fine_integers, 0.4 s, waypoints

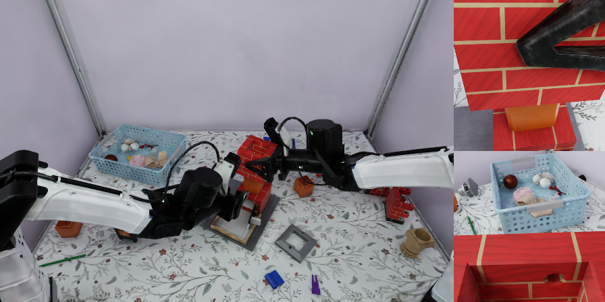R 357 -54 206, 42 86 -27, 89 -45 -6, 82. L 279 5 164, 74 -55 -39, -60 -80 0, 63. Camera -184 17 678, 77 1 -64, 1 -100 -1
35724,-5360,20570,-18008,-10467,-13064,8202,27946,538,16354,22481,-7414,14839,6296

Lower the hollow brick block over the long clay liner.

35919,-5241,20134,-18536,-10877,-13102,6902,27962,538,16320,22368,-7328,14922,6374
